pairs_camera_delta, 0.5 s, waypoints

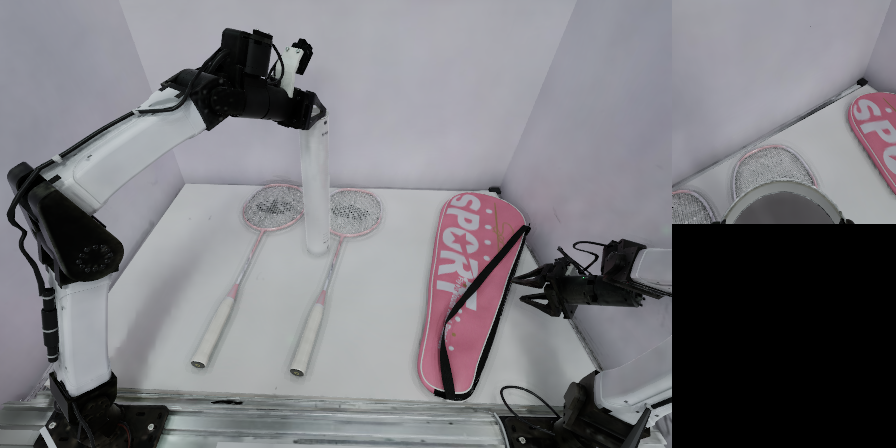R 419 147 724, -56 15 82, -47 -87 -16, 45. L -52 -234 653, 55 -21 81, 80 40 -45, 52. Camera 658, 1 -75 -66

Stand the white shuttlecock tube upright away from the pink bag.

R: position x=+0 y=+0 z=+0 rotation rx=+0.1 ry=+0.0 rz=+0.1 grip=-1 | L: position x=+0 y=-9 z=-9 rotation rx=+1.3 ry=+1.0 rz=-0.6 grip=+36
